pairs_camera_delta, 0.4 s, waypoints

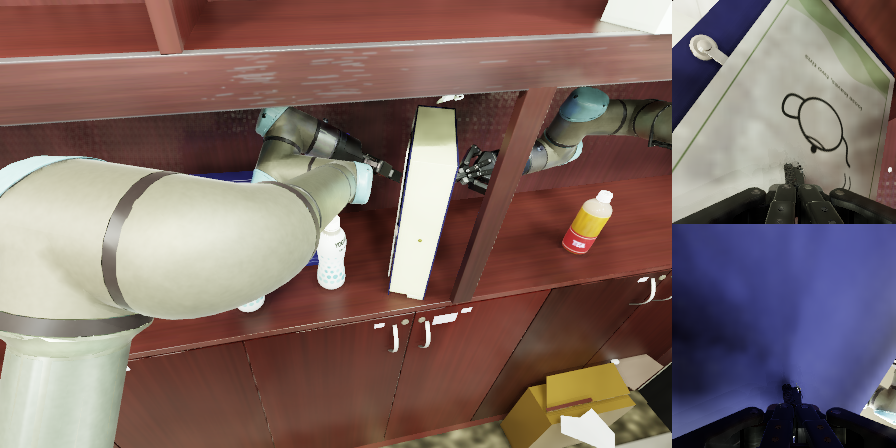R 267 -102 789, -94 29 -19, 32 92 -23, 0. L 135 -111 801, 86 31 41, -33 -27 90, 1. Camera 688, 1 -77 -64

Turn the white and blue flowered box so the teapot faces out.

R: position x=-6 y=+0 z=+2 rotation rx=-0.2 ry=+0.0 rz=+0.0 | L: position x=+6 y=-1 z=-2 rotation rx=+0.0 ry=+0.0 rz=+0.0 grip=-1
